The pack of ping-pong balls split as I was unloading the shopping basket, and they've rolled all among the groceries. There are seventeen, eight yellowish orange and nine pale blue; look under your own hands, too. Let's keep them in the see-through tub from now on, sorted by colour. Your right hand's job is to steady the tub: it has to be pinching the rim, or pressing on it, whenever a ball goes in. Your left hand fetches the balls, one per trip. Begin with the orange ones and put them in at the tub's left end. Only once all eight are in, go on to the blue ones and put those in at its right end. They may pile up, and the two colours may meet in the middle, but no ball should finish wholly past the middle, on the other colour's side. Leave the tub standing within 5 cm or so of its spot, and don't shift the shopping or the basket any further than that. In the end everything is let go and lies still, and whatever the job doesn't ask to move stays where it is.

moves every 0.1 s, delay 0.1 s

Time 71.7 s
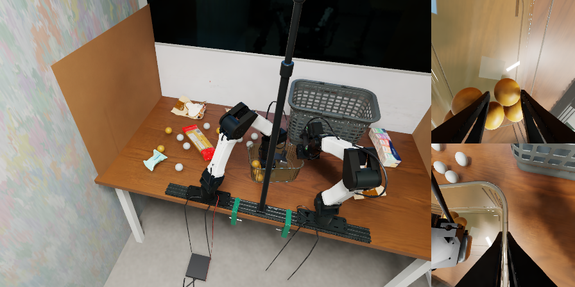C542 R601729476488585551599512503007 L563750467507598480504480402046

R501503498
R501503498
R500503497
R500503498
R500503498
R500503498
R500503498
R500503498
R501503498
R501503498
R500503497 L498483505
R500503498 L495466509
R500503498 L494448522502498498500
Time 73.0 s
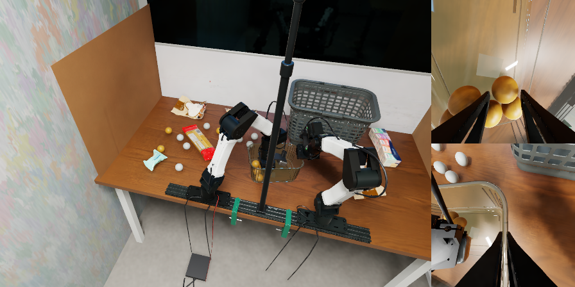C542 R601729476488585551599512503007 L561749466504597477505477403046

R500503498 L495434535506496495500
R500503498 L492428542509491493514
R501503498 L489429544511487494514
R501503498 L481438547511483497506
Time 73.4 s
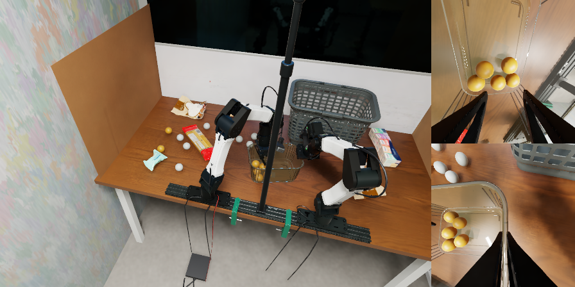C542 R601729476488585551599512503007 L558735472503597476512476404053

R500503498 L476446550511480499500
R500503498 L474460549511479500500
R500503498 L474470545511481500500
R500503498 L477478536509484501500
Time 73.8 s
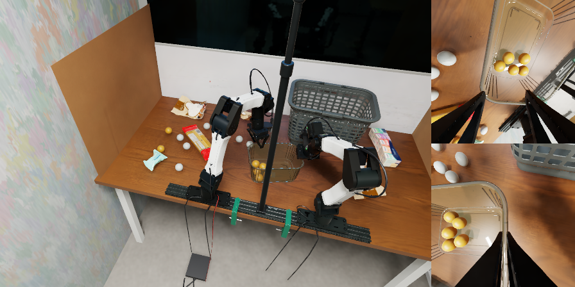C542 R601729476488585551599512503007 L550719488509598484533482407060

R500503498 L476483535508485501500
R500503498 L475487537508484502500
R501503498 L472492539507483502500
R501503498 L472497539506483503500
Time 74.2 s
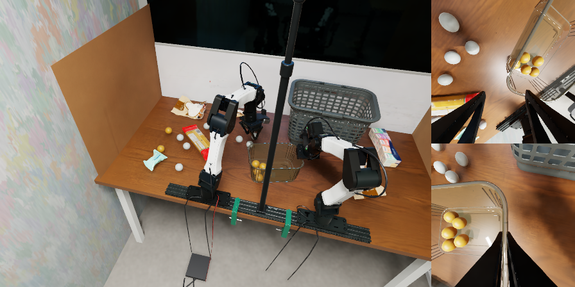C542 R601729476488585551599512503007 L543715499510599491548487413060

R500503497 L472501539506483503500
R500503498 L473502540506483503500
R500503498 L473501540507483503500
R500503498 L473502540507483503500
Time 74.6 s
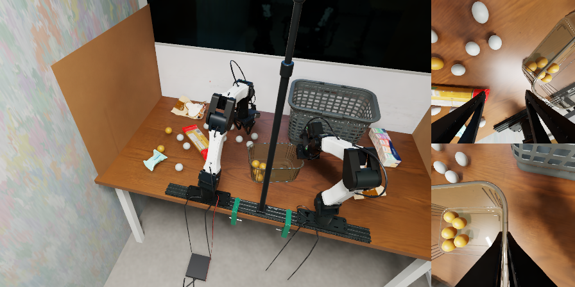C542 R601729477488585551599512503007 L536717508509599495561490422060

R500503498 L473503539507483504500
R501503498 L473504539506483504500
R501503498 L473505539506483504500
R500503497 L472505539506483504500
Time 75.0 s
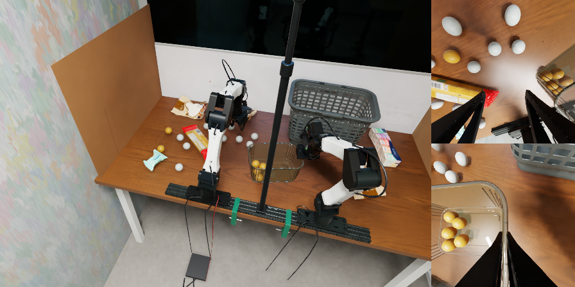C542 R601729477488585551599512503007 L527720521508600500575495434060

R500503498 L471507538506482504500
R500503498 L471508538507482504500
R500503498 L472510537506483504500
R500503498 L472511536506484504500
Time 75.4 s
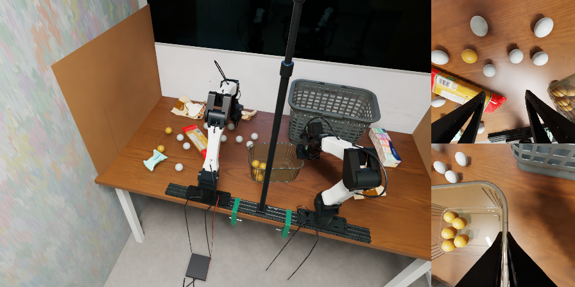C542 R601729477488585551599512503007 L521724530506600505584498446060

R501503498 L474514535505486503500
R501503498 L475515532505488503500
R500503498 L481508523504492503500
R500503497 L483507519504494503500
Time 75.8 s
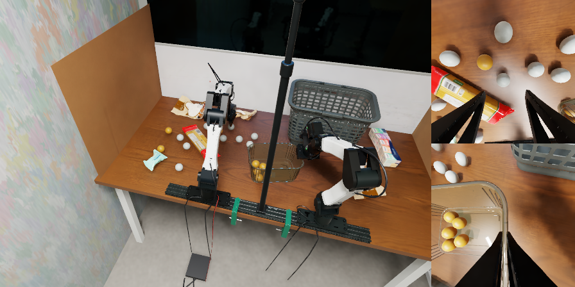C542 R601729477488585551599512503007 L513732541503600508591500459060

R500503498 L486505520504495503500
R500503498 L487505519504496502500
R500503498 L486506517503496503500
R501503498 L487505515503497503500
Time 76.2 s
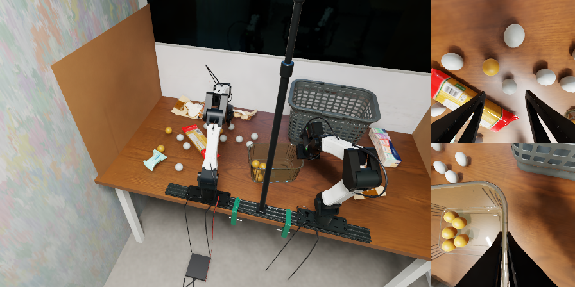C542 R601729477488585551599512503007 L511736544503600508593501462060

R501503498 L489503515504497502500
R500503497 L490501513504498502500
R500503498 L490501511503498502500
R500503498 L490502510502499502500
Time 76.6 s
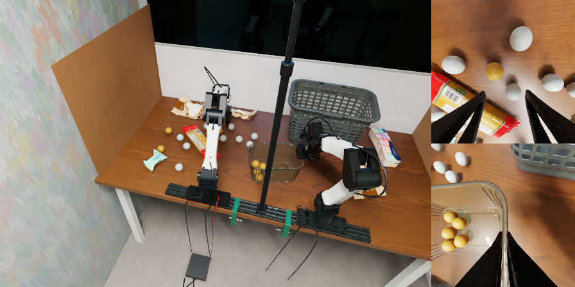C542 R601729477488585551599512503007 L509739547502600509593501463060

R500503498 L490504511502499502500
R500503498 L490503512503499502500
R501503497 L491499511504499502500
R501503498 L493496509503500502500
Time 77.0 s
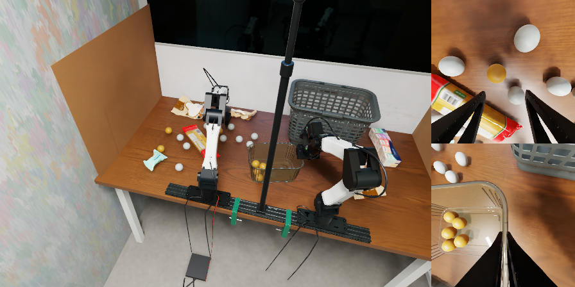C542 R601729477488585551599512503007 L508741548502600509593501464060

R500503498 L493496507503500503500
R500503497 L494496507503500503500
R500503497 L494496507502500502500
R500503498 L494496507502500502500
R500503498 L494496506502500502500
R501503498 L495497503
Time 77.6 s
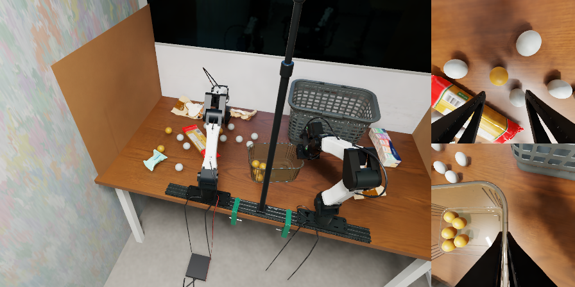C542 R601729477488585551599512503007 L508741549502599511594502465060

R501503498 L497499501
R500503497
R500503497
R500503498
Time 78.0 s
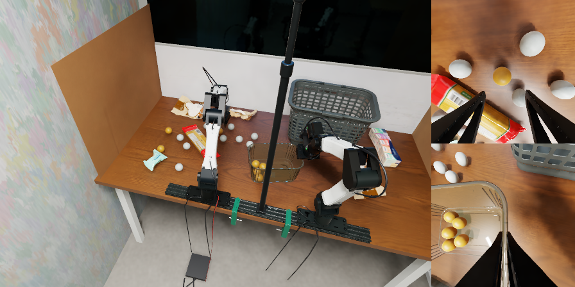C542 R601729477488585551599512503007 L506741550500599511593504465060

R500503498
R500503497 L498508503
R501503498 L496517506
R501503498 L496517505
R500503498 L497519502
R500503498 L499518502
R500503498 L500516500
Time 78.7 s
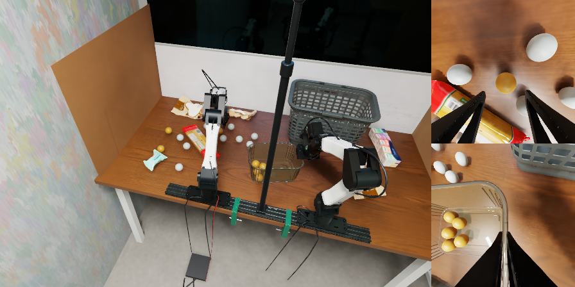C542 R601729477488585551599512503007 L505745553500599513594504465060

R500503498 L499518497
R501503498 L499518496
R501503498 L500517495
R500503497 L500516493
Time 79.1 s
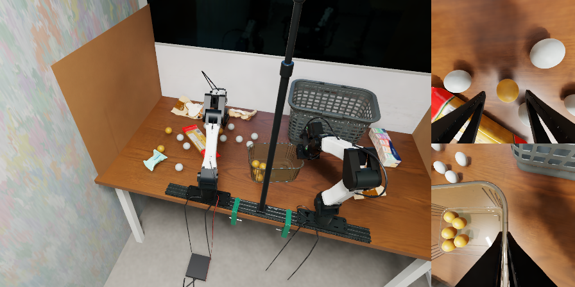C542 R601729477488585551599512503007 L505747554500599514593505465060

R500503497 L500516493
R500503498 L500517494
R500503498 L500518494
R500503498 L500516493497500500500
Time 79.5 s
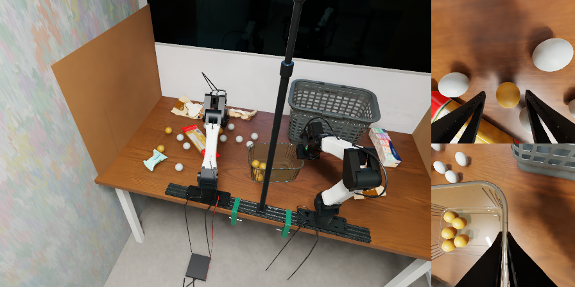C542 R601729477488585551599512503007 L505750555500599514593505465060

R501503498 L500513492
R501503498 L500510493
R500503497 L500509493
R500503498 L500509493
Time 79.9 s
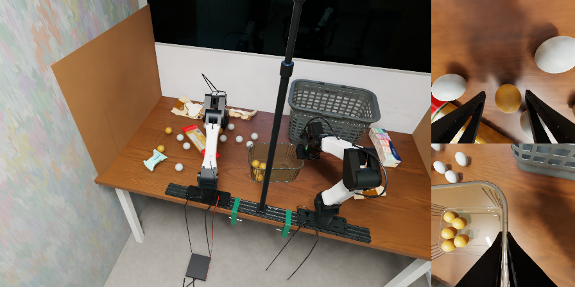C542 R601729477488585551599512503007 L505752555500599514593504465060

R500503498 L500509493497500500494
R500503498 L500508494498500500494
R500503498 L500505497499500500488
R501503498 L500503498499500500488
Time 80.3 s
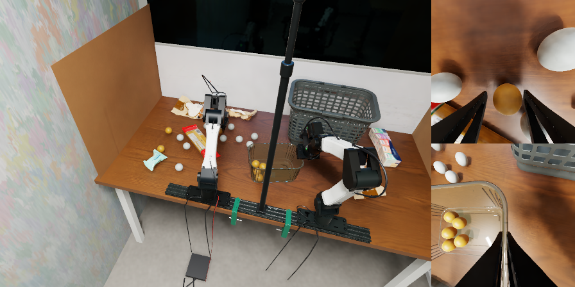C542 R601729477488585551599512503007 L505754553500599512593504465052

R501503498 L501500500500500500488
R500503497 L501500500500500500488
R500503497 L501500500500500500488
R500503498 L501500500500500500488
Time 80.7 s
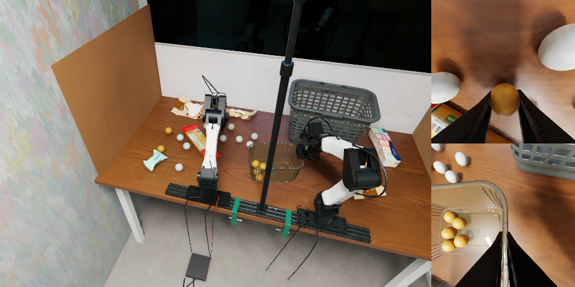C542 R601729477488585551599512503007 L505754553500599512593504465035

R500503498 L500500500500500500488
R501503498 L500500500500500500494
R501503498 L501500500500500500494
R500503497 L501500500500500500494
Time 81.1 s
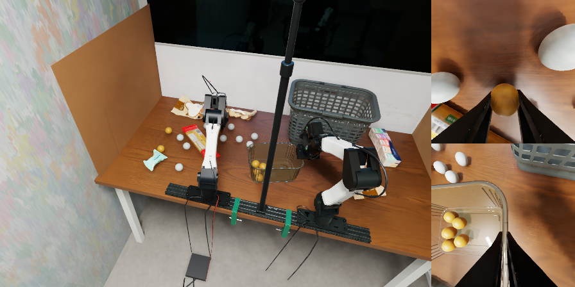C542 R601729477488585551599512503007 L505754553500599512593504465034

R500503497 L500500500500500500504
R500503498
R500503498
R500503498 L504484494
R501503498 L508469488
R501503498 L516452478
R500503497 L523435474504499499500
R500503498 L533427472507502500500
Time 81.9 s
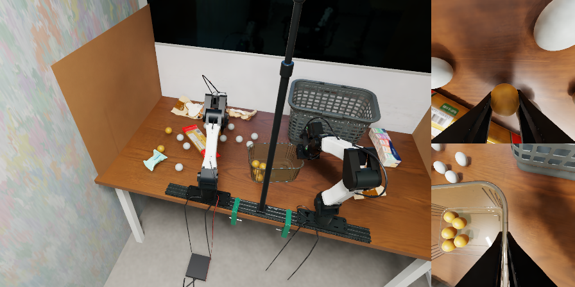C542 R601729477488585551599512503007 L506751546499600505593502464034

R500503498 L536431469507503500500
R500503498 L532447467504506501500
R500503498 L528461468501509502500
R501503498 L517472478502507502500
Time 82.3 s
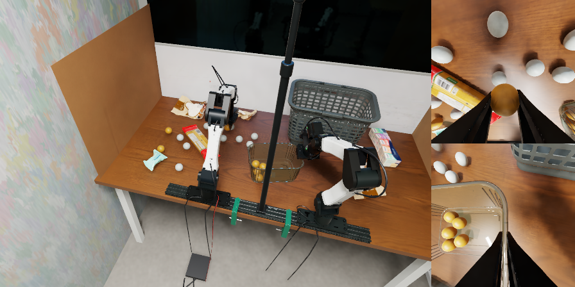C542 R601729477488585551599512503007 L517733536499600507590504457034

R501503498 L517474479502509503500
R500503497 L519471475501513503500
R500503497 L524468470501517504500
R500503498 L527467470502519503500
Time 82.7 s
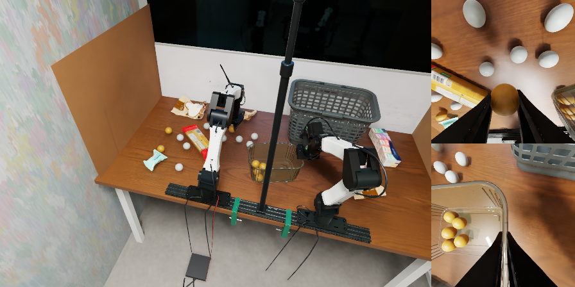C542 R601729477488585551599512503007 L523730527496600502585505448034

R501503498 L526468470502519503500
R500503498 L524470470501519503500
R500503497 L524472470501519503500
R500503497 L525472471502519503500
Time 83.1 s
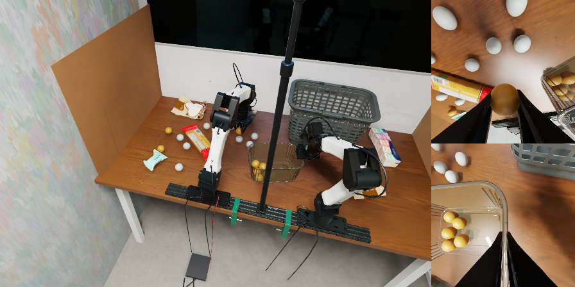C542 R601729477488585551599512503007 L531725518492600499575506434034

R501503498 L526471472503519502500
R500503498 L526471473503519501500
R500503498 L526471474503518501500
R500503498 L527472474503518500500
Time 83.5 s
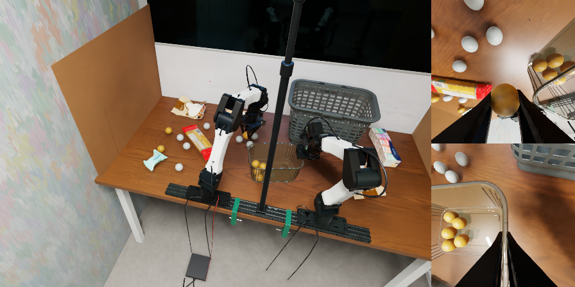C542 R601729477488585551599512503007 L540722505485599495557505418034

R500503498 L526475473503518500500
R500503497 L525478472502518500500
R500503498 L522484471502518500500
R501503498 L521489470501518500500
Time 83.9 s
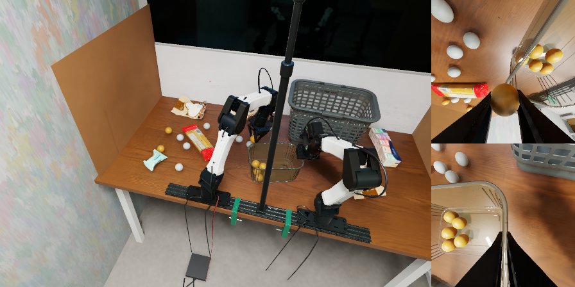C542 R601729477488585551599512503007 L548720495479598495540504409034

R501503498 L515498470500518501500
R500503498 L508506469499518502500
R500503497 L500514472499517502500
R500503498 L497516476500517501500
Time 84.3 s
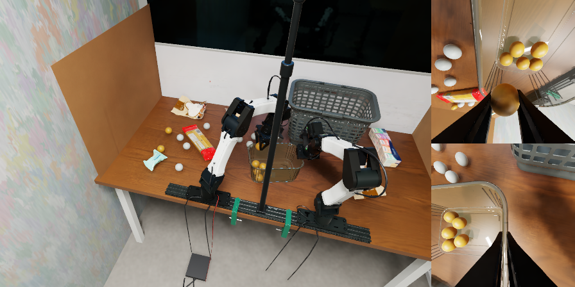C542 R601729477488585551599512503007 L552723486475597496524502403034

R500503498 L494517480500514500500
R500503498 L494517483500513500500
R500503498 L496507489501509499500
R501503498 L497505492502507498500
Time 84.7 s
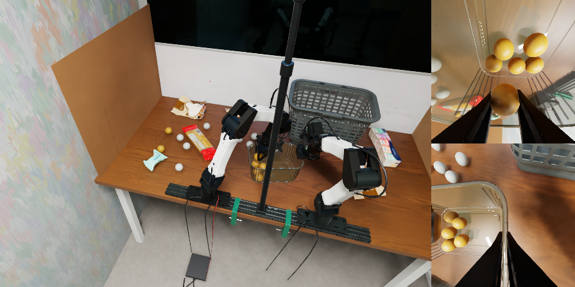C542 R601729477488585551599512503007 L551734478470595496509499400034

R501503498 L498505494502505497500
R500503498 L498502494502504498500
R500503497 L499501495502504498500
R500503498 L501501497503503497500
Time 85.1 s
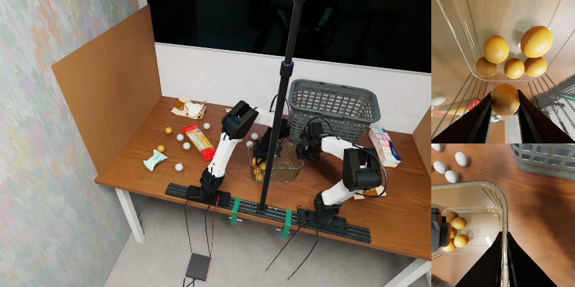C542 R601729477488585551599512503007 L549740476469595496505498400034

R500503498 L500501497502503497500
R501503498 L500497497502502497500
R501503498 L501497498502502497500
R500503498 L501497499502502497500
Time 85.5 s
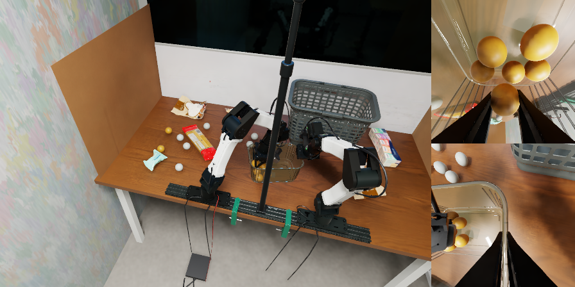C542 R601729477488585551599512503007 L548743475469595497504498400034

R500503498 L501498499502502497500
R500503497 L501498499502502497500
R500503498 L501496499502502497500
R500503498 L502494499502502497500
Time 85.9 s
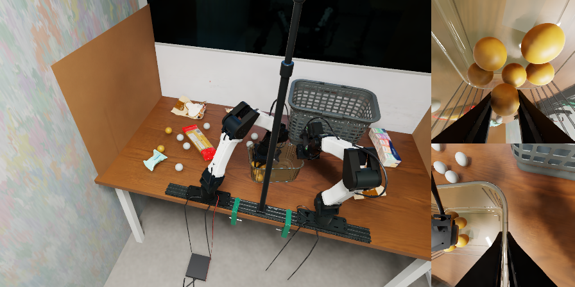C542 R601729477488585551599512503007 L548745475470595497504498400034

R500503498 L502492499502502497500
R501503497 L503491500502501497500
R501503497 L503492500502501497514
R500503498 L503492500502501497514
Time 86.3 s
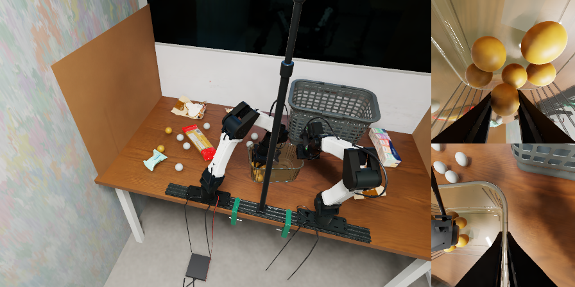C542 R601729477488585551599512503007 L548745475470595497504498400034

R500503498 L503493500502501498508
R500503498 L502494500
R500503498 L501497500
R501503498
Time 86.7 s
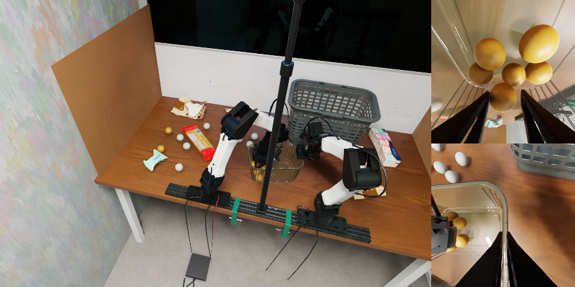C542 R601729477488585551599512503007 L548744475472596499503499400047

R501503498
R500503497
R500503497
R500503498
R500503498
R500503498
R501503498
R501503498
R500503497
R500503497 L504482500
R500503498 L507464500
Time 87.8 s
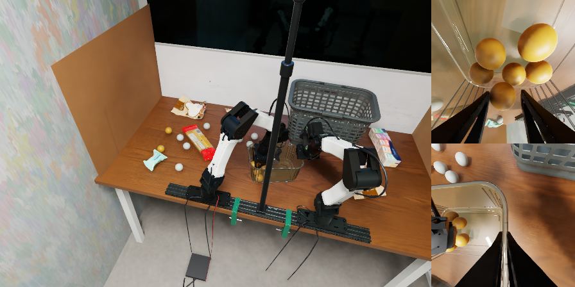C542 R601729477488585551599512503007 L548743475471596499503500400047

R500503498 L510445503502498497513
R501503497 L510436504503496496513
R501503498 L492442507503491495507
R500503498 L476451510503487495500
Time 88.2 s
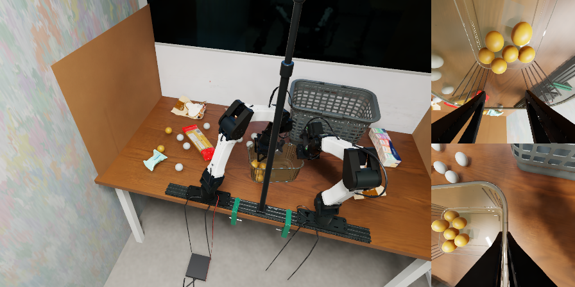C542 R601729477488585551599512503007 L549725474471596499503500400059

R500503497 L463470511502484497500
R500503498 L460484513503482497500
R500503498 L458495510502482498500
R500503497 L468502505499487500500
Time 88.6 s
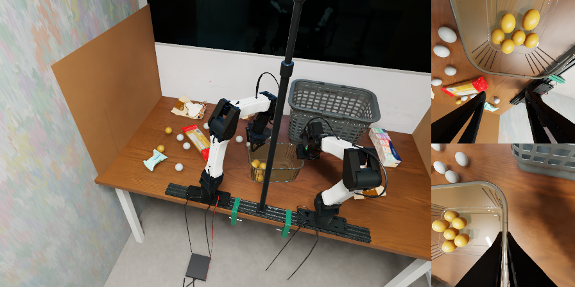C542 R601729477488585551599512503007 L538713478477597499517504402059

R501503498 L468504506499487500500
R501503498 L465506507500486500500
R500503497 L457506508500483499500
R500503497 L469504506500488499500
